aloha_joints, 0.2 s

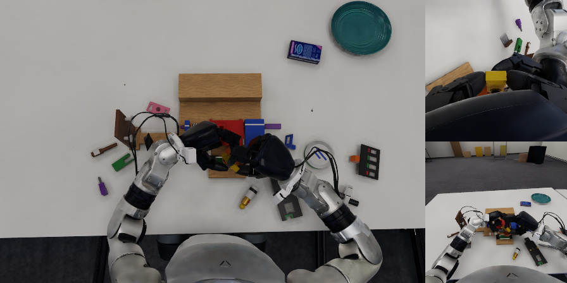R joints -15 -55 42 -14 -10 -23 -12, 249 -23 142, -11 79 -61, 37 60 71, 23, tips -19 65 119, -20 103 119, -53 46 56. L joints -18 22 -26 0 -3 6 -36, 259 -15 128, -58 -70 -42, 67 -70 24, 22, tips 7 69 123, 12 106 121, 51 52 62. Camera 147 23 832, 22 1 -98, 3 -100 0
[-0.318, 0.389, -0.451, 0.005, -0.061, 0.099, -0.628, 0.23, 0.007, 0.069, 0.123, 0.012, 0.106, 0.121, 0.051, 0.052, 0.062, -0.270, -0.963, 0.731, -0.236, -0.179, -0.398, -0.206, 0.24, -0.019, 0.065, 0.119, -0.020, 0.103, 0.119, -0.053, 0.046, 0.056]

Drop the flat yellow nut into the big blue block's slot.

[-0.377, 0.443, -0.367, 0.095, -0.121, 0.052, -0.682, 0.30, 0.007, 0.069, 0.123, 0.012, 0.105, 0.121, 0.051, 0.052, 0.062, -0.270, -0.963, 0.731, -0.236, -0.179, -0.398, -0.206, 0.09, -0.019, 0.065, 0.119, -0.020, 0.103, 0.119, -0.053, 0.046, 0.056]
